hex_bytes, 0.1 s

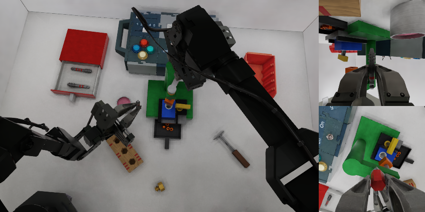R 59 538 254, 1 100 0, 35 0 -94, 20. L -61 677 203, 69 32 65, -68 0 73, 10. Camera 774, 1 96 29, 100 -1 0

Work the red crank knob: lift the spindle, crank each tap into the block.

8188457AA800800800FFF7E47BA82A88A800824FFF
